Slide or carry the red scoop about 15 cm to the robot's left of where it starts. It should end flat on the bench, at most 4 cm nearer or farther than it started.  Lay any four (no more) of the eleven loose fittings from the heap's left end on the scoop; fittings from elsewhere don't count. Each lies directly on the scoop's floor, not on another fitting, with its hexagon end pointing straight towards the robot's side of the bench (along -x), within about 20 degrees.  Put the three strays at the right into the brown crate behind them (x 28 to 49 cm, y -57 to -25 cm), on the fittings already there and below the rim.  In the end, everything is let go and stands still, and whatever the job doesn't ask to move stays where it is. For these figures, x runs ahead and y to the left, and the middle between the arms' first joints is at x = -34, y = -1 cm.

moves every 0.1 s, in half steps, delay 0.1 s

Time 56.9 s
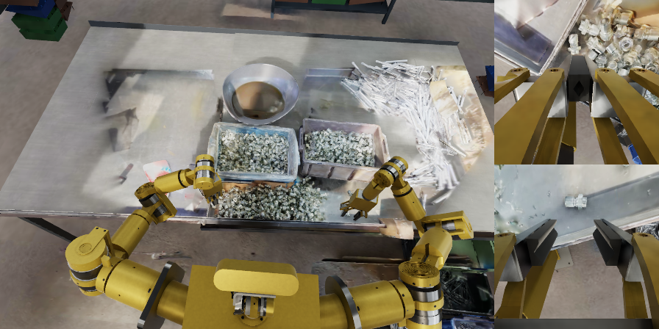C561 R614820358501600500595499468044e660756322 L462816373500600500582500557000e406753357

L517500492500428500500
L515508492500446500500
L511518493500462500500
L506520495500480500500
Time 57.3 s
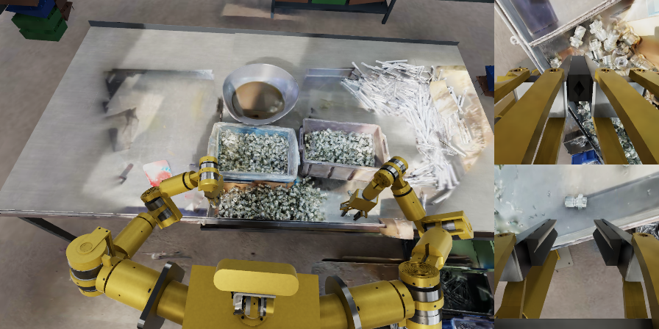C561 R614820358501600500595499468044e660756322 L465817372500600501547499589000e411756355

L504520496500494500500
L500512498e509518487
L500504500e509512489
L504502496
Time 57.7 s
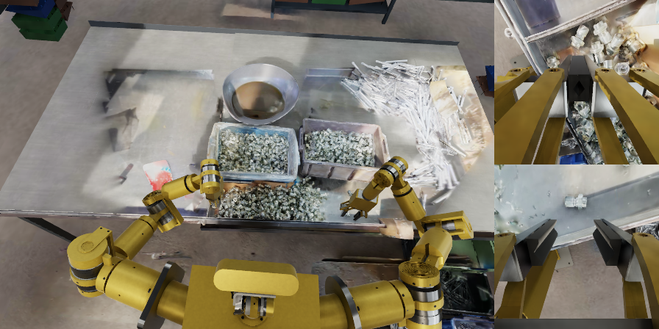C561 R614820358501600500595499468044e660756322 L465820372500600501540499591000e412759353

hold
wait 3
R501502506 L494502503498506500519
R504506514 L487504508498512498519
R506506515 L483506510500512498517
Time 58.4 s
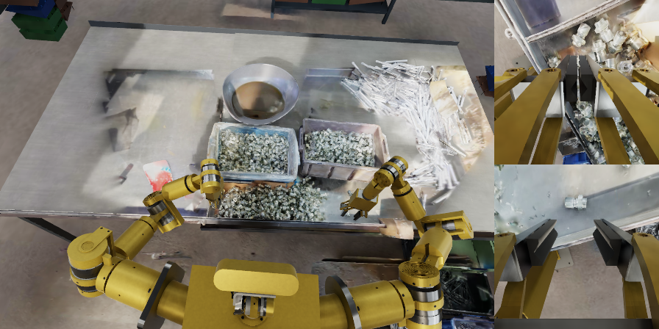C561 R614821359501600500595499467044e660756322 L465820372500600500544500590009e411760352

R506506513 L483506510500512500500
R504508514 L483508508500512500500
R504508514 L483508508500512500500
R504508514 L487514506500508500500
